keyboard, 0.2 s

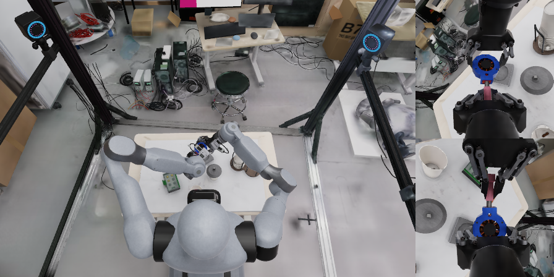R -46 1260 735, -54 82 17, -67 -55 49, 76. L -80 1241 670, -6 79 61, 72 45 -52, 16. Camera 1459, 0 84 54, 100 0 0

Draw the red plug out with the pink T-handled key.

R> r1 i3 e1 j5 x41 L> w1 k1 l2 x16
